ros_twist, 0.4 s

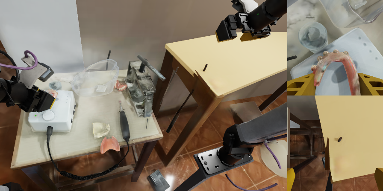R 280 -358 299, 47 -1 -88, -1 -100 0, 93. L 307 240 97, 40 -52 -76, -75 -66 5, 43. Camera -105 123 549, 59 -32 -74, -31 -94 16

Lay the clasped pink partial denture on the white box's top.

right_twist: {linear: {x: 0.000, y: 0.000, z: 0.000}, angular: {x: 0.00, y: 0.00, z: 0.00}}
right_gripper: {position: 0.093}
left_twist: {linear: {x: 0.002, y: -0.001, z: -0.007}, angular: {x: 0.01, y: -0.01, z: 0.00}}
left_gripper: {position: 0.081}
